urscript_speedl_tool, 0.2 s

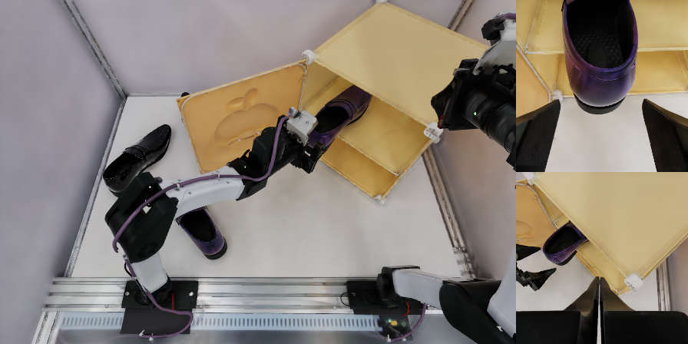R 303 381 367, -6 37 93, 100 -1 7, 0. L 122 660 479, 71 20 68, 69 1 -72, 85. Camera 859, -2 86 51, 100 3 0

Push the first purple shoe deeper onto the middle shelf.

speedl(in_tool([0.000, 0.000, 0.000, 0.00, 0.00, 0.00]), a=5) # right
rq_move(255) # right
speedl(in_tool([-0.013, 0.004, 0.081, -0.01, -0.02, 0.00]), a=5) # left
rq_move(0) # left
